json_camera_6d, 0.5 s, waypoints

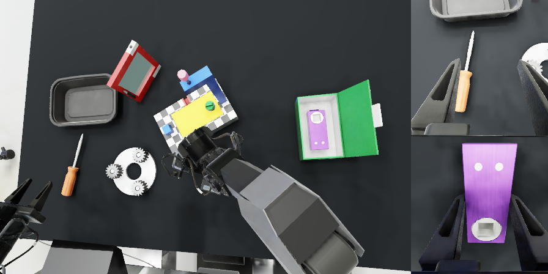R 25 83 711, -1 6 100, 27 -96 6, 40. L -404 116 652, 21 -75 63, 97 8 -23, 54. Camera 730, -22 -11 -97
{"right": {"position": [0.025, 0.083, 0.711], "rotation": [-0.964, -0.267, 0.002, 0.267, -0.962, 0.063], "gripper": 0.040}, "left": {"position": [-0.404, 0.116, 0.652], "rotation": [-0.124, -0.657, -0.743, 0.970, 0.078, -0.230], "gripper": 0.054}}

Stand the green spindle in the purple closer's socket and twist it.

{"right": {"position": [0.025, 0.082, 0.711], "rotation": [-0.963, -0.268, 0.000, 0.268, -0.961, 0.067], "gripper": 0.056}, "left": {"position": [-0.405, 0.116, 0.652], "rotation": [-0.125, -0.657, -0.743, 0.971, 0.075, -0.229], "gripper": 0.038}}
